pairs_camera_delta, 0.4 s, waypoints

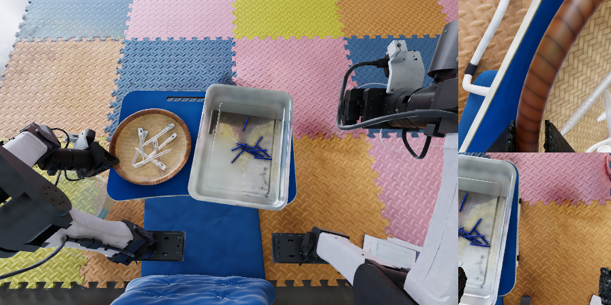R 271 -84 470, -3 -15 99, 100 1 3, 94. L -360 30 733, 40 9 91, 78 -56 -29, 21. Camera 736, 0 -32 -95

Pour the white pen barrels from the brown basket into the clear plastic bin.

L: position x=+4 y=+1 z=+5 rotation rx=+0.5 ry=+0.1 rz=+0.1 grip=-21
